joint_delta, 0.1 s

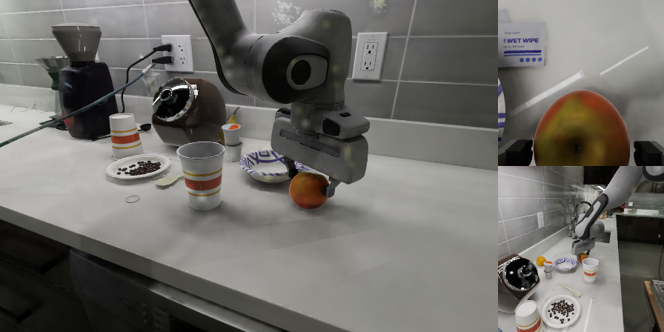R joints -13 32 -12 -116 13 147 40, 540 -252 49, 0 1 -100, -49 -87 -1, 78. Camera 52 -349 296, 83 38 -41, 42 -91 0

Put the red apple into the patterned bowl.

R506515496513497504517500
